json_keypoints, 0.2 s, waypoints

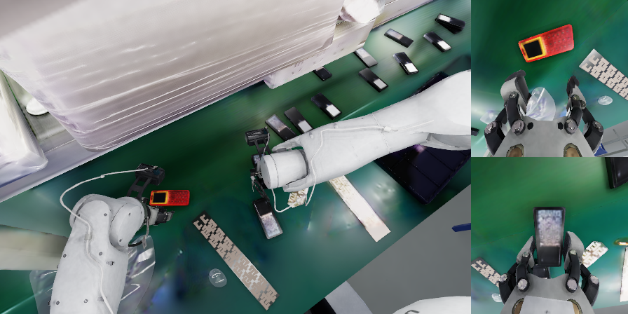R 475 -115 53, 37 -12 -92, -29 -96 1, 56. L 516 232 83, 19 -20 -96, -72 -70 0, 73. Camera 280 119 768, 36 -23 -91, -52 -86 1
{"right": {"points": [431.5, -100.3, 163.3, 486.6, -78.5, 52.3, 464.3, -151.0, 52.9]}, "left": {"points": [492.9, 255.6, 198.7, 482.6, 199.5, 83.3, 549.3, 264.7, 83.3]}}

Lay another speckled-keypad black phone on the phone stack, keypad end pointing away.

{"right": {"points": [399.4, -86.3, 164.4, 447.2, -81.4, 53.0, 437.7, -115.7, 53.1]}, "left": {"points": [492.8, 255.6, 198.5, 482.5, 199.6, 83.1, 549.0, 264.6, 83.1]}}
